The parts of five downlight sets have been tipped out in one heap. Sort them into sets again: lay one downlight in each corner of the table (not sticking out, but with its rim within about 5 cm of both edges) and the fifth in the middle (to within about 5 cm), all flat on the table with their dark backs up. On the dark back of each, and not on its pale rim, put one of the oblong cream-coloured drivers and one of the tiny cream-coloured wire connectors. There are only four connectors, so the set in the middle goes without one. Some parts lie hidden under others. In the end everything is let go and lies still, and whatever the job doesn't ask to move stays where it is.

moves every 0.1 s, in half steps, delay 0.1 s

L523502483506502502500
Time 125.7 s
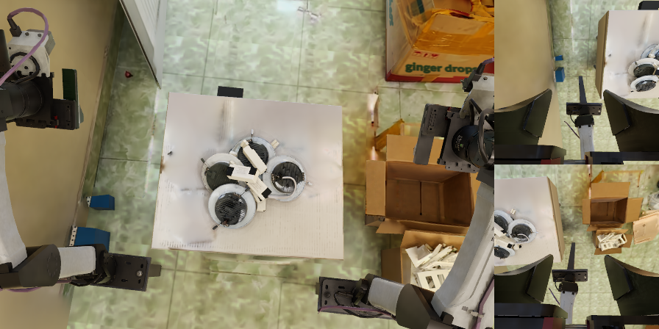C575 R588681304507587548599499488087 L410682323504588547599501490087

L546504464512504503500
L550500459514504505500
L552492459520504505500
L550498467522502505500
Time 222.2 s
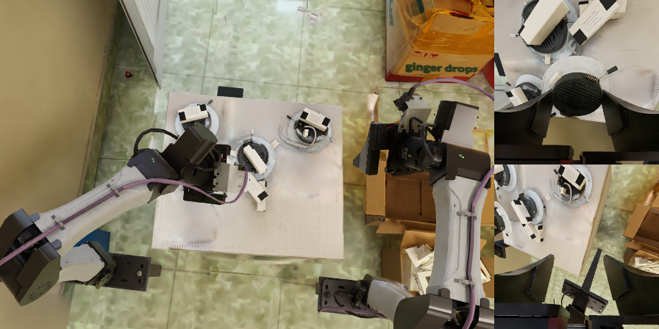C575 R566713310462582543593535515084 L477738304548587510486518403077

L448510416483534521490
L452510420485532519490
L448518414483532523490
L448520418483532523490
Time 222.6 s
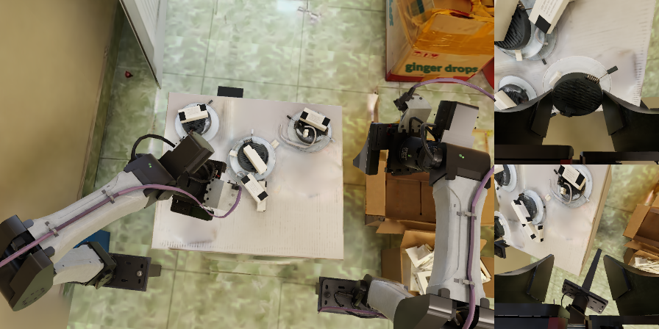C575 R566713310462582543593535515084 L472741295541591498472511405077

L448520422483530521490
L459526438487526517490
L470530453489520513490
L480528463492518508490
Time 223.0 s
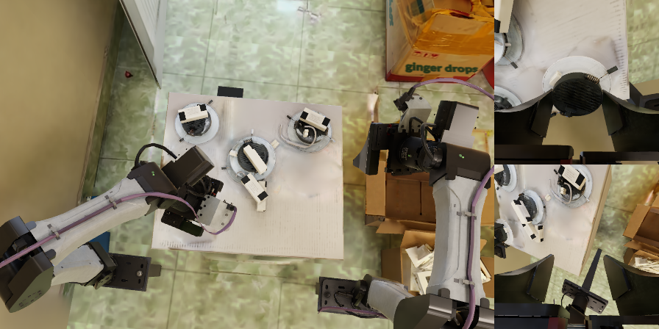C575 R566713310462582543593535515084 L467745287532594489460503408077

L487526473492514506490
L491518478494510504490
L493518486494506504490
L498518490496504502490
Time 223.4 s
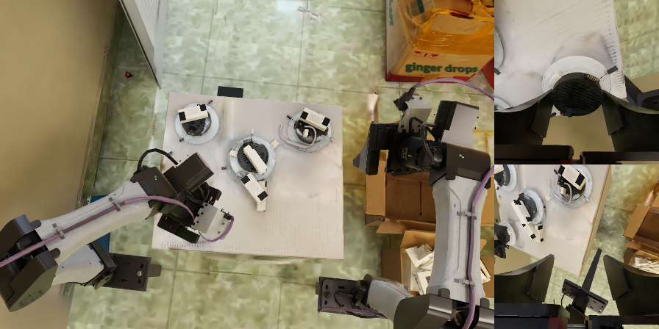C575 R566713310462582543593535515084 L465748285529595486456500410077

L498522492
L496522492
L496518496496500500490
L494516500
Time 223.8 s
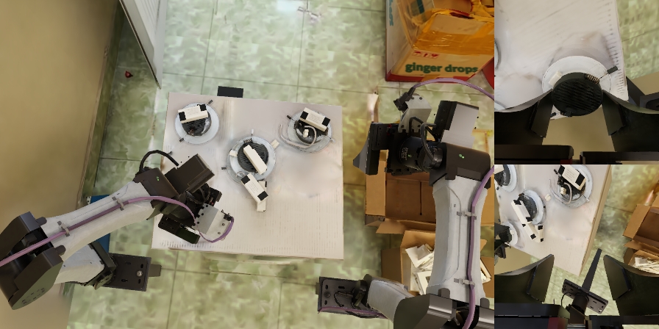C575 R566713310462582543593535515084 L465751285529595486456500410077

L496512498
L494508496
L494506494
L494504494
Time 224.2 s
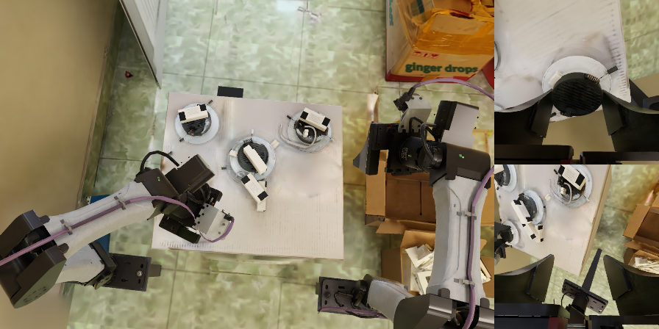C575 R566713310462582543593535515084 L465752285530594486456501410077

L492504492
L492504492
L492504492
L492504492
L492504492
L492504492
L494504494
L496504496
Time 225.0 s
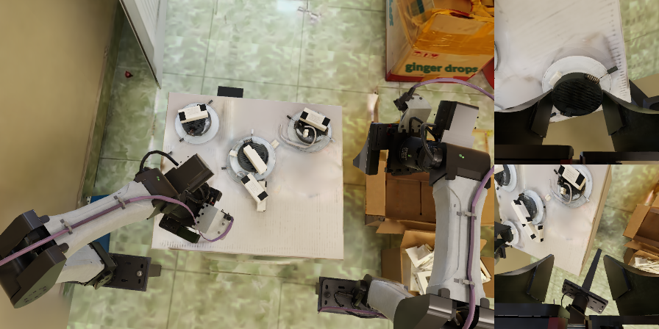C575 R566713310462582543593535515084 L465752285530594485456500410077

L496502496
L496500496
L498500498
hold
L498506496500498504490
L500512494502496508490
L500518494502496508490
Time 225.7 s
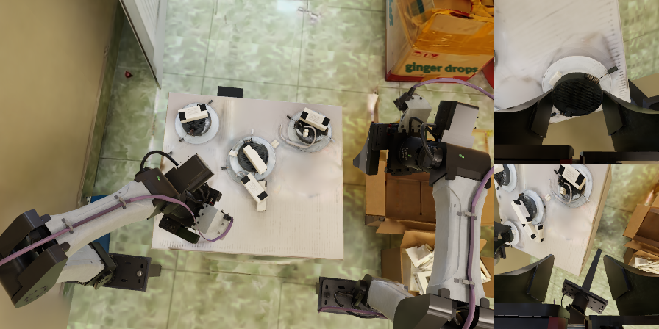C575 R566713310462582543593535515084 L465753285530594484455499410077

L500518496504494510490
L500514500506494508490
L500510504506494506490
L498506506506494504514
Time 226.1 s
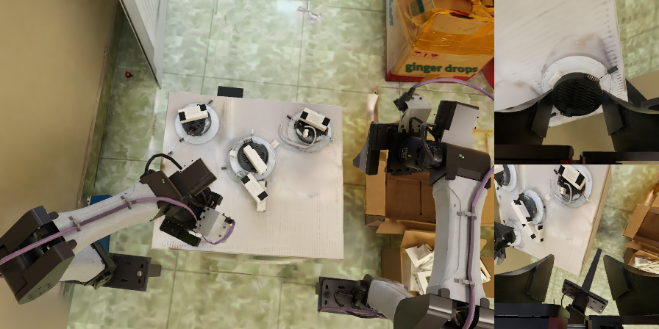C575 R566713310462582543593535515084 L465755283527595483456497410077

L498504508506494506511
L498504506506494506510
L496504506506494506500
L496502506504496506500
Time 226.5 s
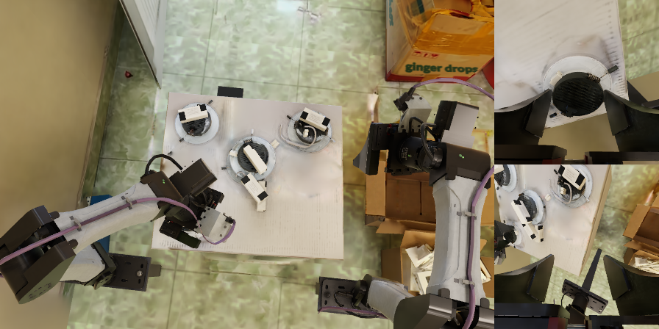C575 R566713310462582543593535515084 L465756283528595484456498410086

L496502504504496506500
L496476504504496506500
L500450506506496504500
L500426508508494504500
L500406508510492504500
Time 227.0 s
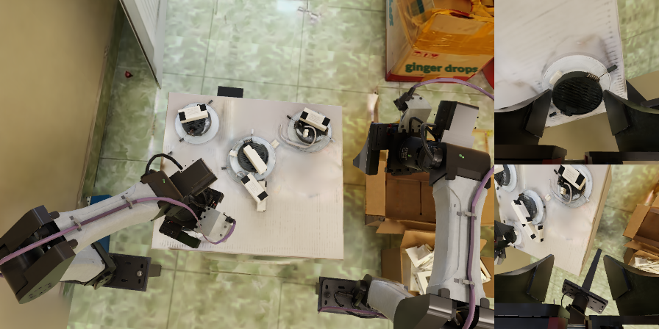C575 R566713310462582543593535515084 L465753283528595484457497410086

L498414508511480511500
L490434506507470522500
L490460506503458530490
L494474508504450534490
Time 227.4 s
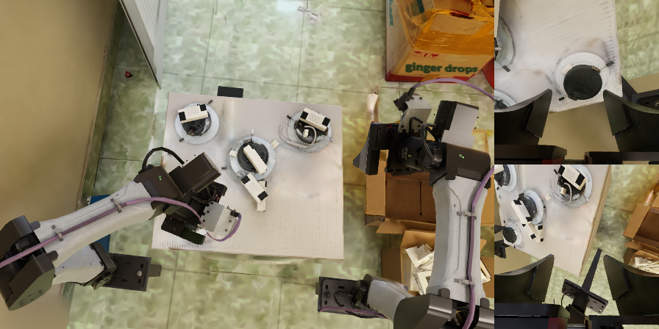C575 R566713310462582543593535515084 L468742285527596490465500406083

L503486512504444534479
L509486514506442532485
L511482517509440530476
L515480519509440530484
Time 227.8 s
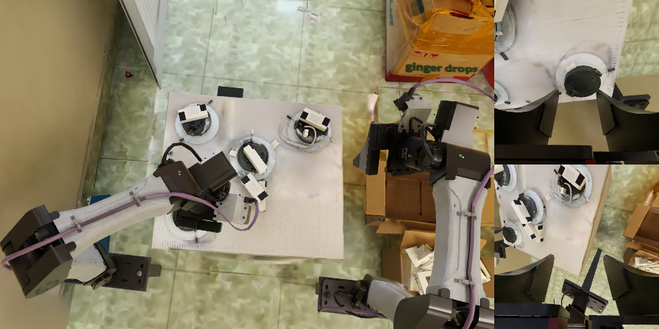C575 R566713310462582543593535515084 L470742286517598493485495401060

L513484517511440529480
L511488517511442529489
L503498512509444530492
L498506510509448530500
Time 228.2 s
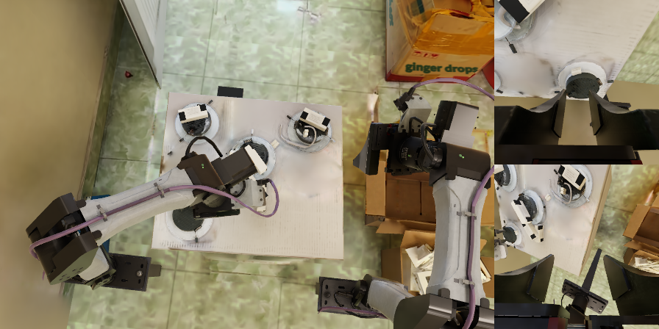C575 R566713310462582543593535515084 L476743289506600497514497401038

L494512508509460522500
L494512506509474516500
L496508506508484510500
L498508508508488506500
